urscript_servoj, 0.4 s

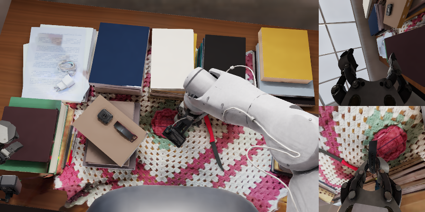R joints 15 -86 -55 -66 -65 -46 -19, 425 -66 45, -17 14 -98, 61 80 1, 20. L joints 80 32 -24 -119 94 52 21, 310 386 265, 77 -54 -34, -28 19 -94, 95. Camera 188 6 1001, 29 2 -96, 6 -100 0
servoj([0.2646, -1.4975, -0.9618, -1.1522, -1.1428, -0.8056, -0.3339]) # right
rq_move(214) # right
servoj([1.3935, 0.5540, -0.4106, -2.0845, 1.6474, 0.9030, 0.3651]) # left
rq_move(55) # left

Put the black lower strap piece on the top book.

servoj([0.3225, -1.5159, -1.0033, -1.1800, -1.1052, -0.7983, -0.3499]) # right
rq_move(231) # right
rq_move(54) # left
